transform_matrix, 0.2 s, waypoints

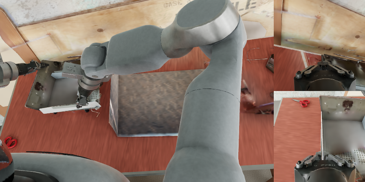R 382 211 102, -7 54 -84, 99 12 -1, 7. L 592 416 99, 68 -22 -70, 12 -91 41, 2. Camera -5 -206 857, 50 21 -84, 11 -98 -18
right matrix: -0.095 0.993 -0.071 0.382 0.832 0.118 0.543 0.211 0.547 -0.008 -0.837 0.102; gripper: 0.007
left matrix: 0.724 0.121 0.680 0.592 0.360 -0.906 -0.223 0.416 0.589 0.406 -0.699 0.099; gripper: 0.002

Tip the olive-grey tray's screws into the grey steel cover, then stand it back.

right matrix: -0.096 0.993 -0.066 0.385 0.837 0.116 0.535 0.210 0.539 -0.004 -0.842 0.091; gripper: 0.000
left matrix: 0.718 0.125 0.685 0.593 0.371 -0.901 -0.225 0.417 0.589 0.416 -0.693 0.089; gripper: 0.000
